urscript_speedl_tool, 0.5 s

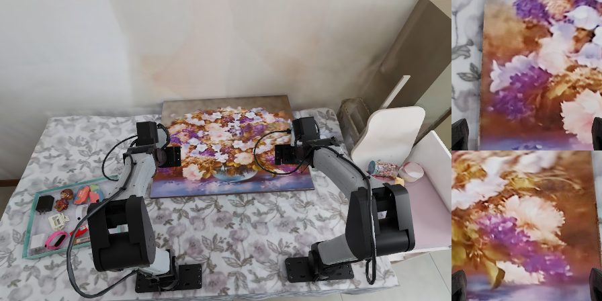R 215 751 480, -6 87 49, 100 6 3, 92. L -233 741 473, -2 85 53, 100 -1 6, 91. Camera 861, -2 83 56, 100 2 0

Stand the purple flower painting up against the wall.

speedl(in_tool([0.118, 0.007, 0.029, 0.08, 0.14, 0.04]), a=5) # right
rq_move(15) # right
speedl(in_tool([0.118, -0.006, 0.030, -0.07, 0.16, -0.05]), a=5) # left
rq_move(16) # left
